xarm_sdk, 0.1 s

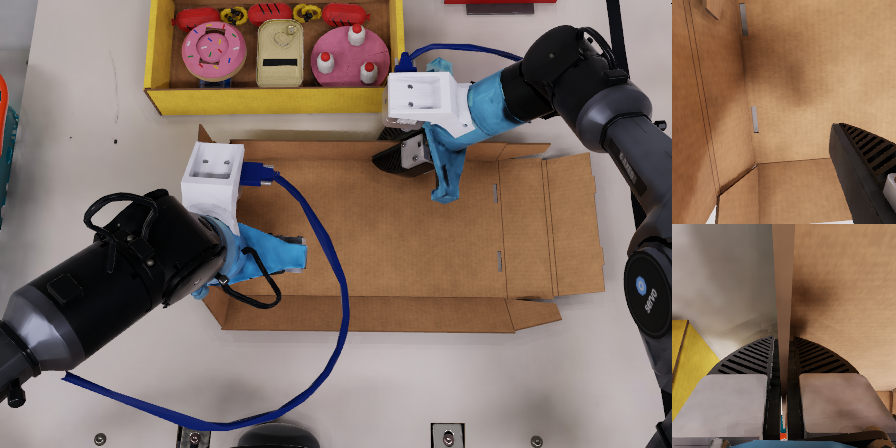R 398 -84 166, -1 62 -79, -100 1 2, 2. L 265 83 204, 21 -4 -98, -8 -100 3, 83. Camera 122 -29 834, 27 1 -96, 0 -100 -1
right.set_servo_cartesian([398.0, -83.7, 166.4, 178.6, 38.2, -91.4])
right.set_gripper_position(22)
left.set_servo_cartesian([264.8, 82.9, 203.8, 178.3, -12.4, -4.1])
left.set_gripper_position(738)

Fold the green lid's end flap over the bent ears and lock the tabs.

right.set_servo_cartesian([397.9, -83.2, 166.4, 178.5, 38.2, -91.4])
right.set_gripper_position(0)
left.set_servo_cartesian([244.9, 104.1, 209.7, 179.6, -16.6, -14.4])
left.set_gripper_position(848)
